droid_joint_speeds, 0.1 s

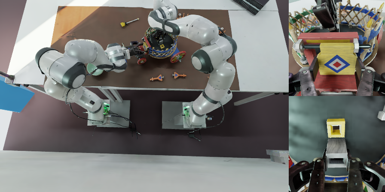R joints 28 20 3 -96 1 102 7, 498 -95 121, -24 -10 -97, 41 -91 -1, 33. L joints -33 -6 -5 -150 -139 137 157, 428 26 136, 45 -84 -31, -88 -47 -3, 66. Camera -219 11 1142, 25 1 -97, 3 -100 0

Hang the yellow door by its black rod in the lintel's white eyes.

[0.00, 0.00, 0.00, 0.00, 0.00, 0.00, 0.00, 0.99, 0.00, 0.01, 0.00, 0.01, 0.04, 0.00, -0.01, 0.71]
